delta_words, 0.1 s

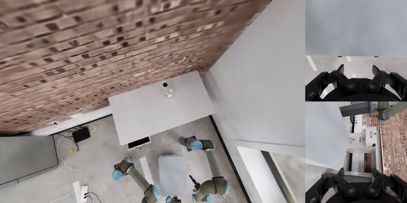R 489 1860 -549, -58 21 79, -13 -98 16, 88. L 300 1997 -879, 4 99 -10, 100 -3 6, 88. Camera 2309, 0 97 23, 100 0 0

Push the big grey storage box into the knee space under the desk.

R left 1 up 14 away 2 cw 8 close 1 L right 5 down 41 near 5 tipnear 1 tipleft 2 open 1
